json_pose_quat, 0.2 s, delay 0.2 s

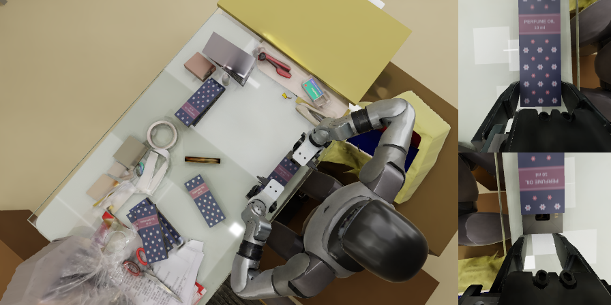R 159 -140 17, 3 39 -92, 100 -7 0, 40. L 167 30 15, -3 -46 -89, -100 6 0, 61. Camera 239 115 1131, 9 -10 -99, -78 -63 -1
{"right": {"position": [0.159, -0.140, 0.017], "rotation": [0.137, -0.715, -0.669, -0.148], "gripper": 0.040}, "left": {"position": [0.167, 0.030, 0.015], "rotation": [0.176, 0.666, -0.707, 0.162], "gripper": 0.061}}

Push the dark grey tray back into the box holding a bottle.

{"right": {"position": [0.158, -0.119, 0.018], "rotation": [0.144, -0.715, -0.667, -0.150]}, "left": {"gripper": 0.058}}
